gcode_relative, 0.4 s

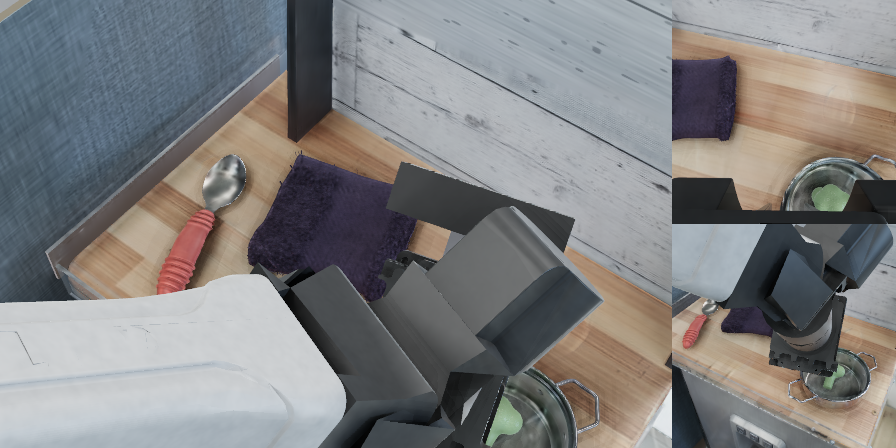R 254 -45 26, 61 17 -77, 25 -97 -1, 28. Camera 9 -160 588, 46 36 -81, 62 -79 0

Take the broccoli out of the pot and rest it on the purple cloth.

G91 G1 X5.9 Y-2.2 Z19.1 A-1.4 B-4.0 C0.2 S28.0
